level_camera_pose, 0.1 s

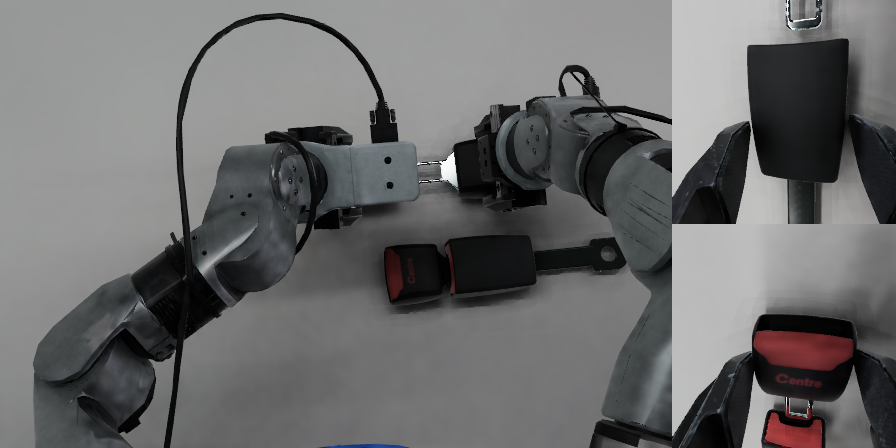R 136 940 246, -20 97 12, 9 14 -99, 52. L 11 931 236, 38 89 25, 8 24 -97, 51. Camera 964, 0 98 20, 100 0 0
R534735312480597512509514401052 L503733309538589525508524403051

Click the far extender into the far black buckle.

R530735311479597512509514401034 L503733309538589525508524403034
